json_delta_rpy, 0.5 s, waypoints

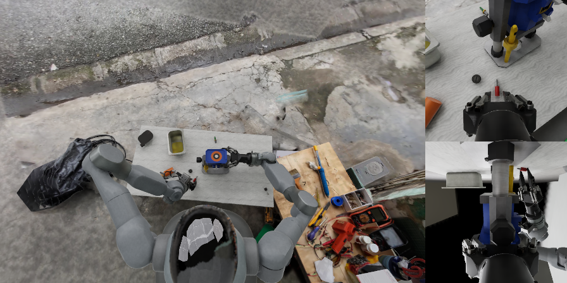R 460 -16 404, -9 98 19, -100 -9 0, 81. L 351 114 246, 39 -22 -89, -48 -88 1, 28. Camera 61 -6 1553, 39 2 -92, 8 -100 1

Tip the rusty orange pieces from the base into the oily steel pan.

{"right": {"position": {"x": 0.0, "y": 0.0, "z": -0.1}, "grip": 0.41}, "left": {"position": {"x": 16.5, "y": -18.6, "z": 28.8}, "rotation": {"roll": -4.6, "pitch": -10.5, "yaw": 4.3}, "grip": 0.39}}
